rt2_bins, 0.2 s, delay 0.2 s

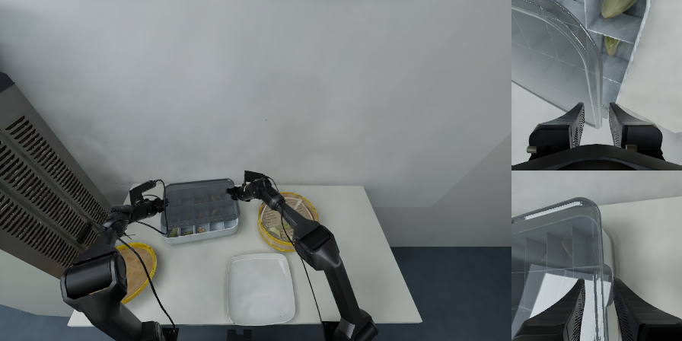R 497 55 116, 43 40 -81, 12 -91 -39, 28. L 438 354 136, 67 -21 -71, -17 89 -42, 28. Camera -82 17 897, 68 -4 -73, -3 -100 3

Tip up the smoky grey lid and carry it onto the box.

0 128 128 127 129 128 128 186 128 129 128 128 128 128 184
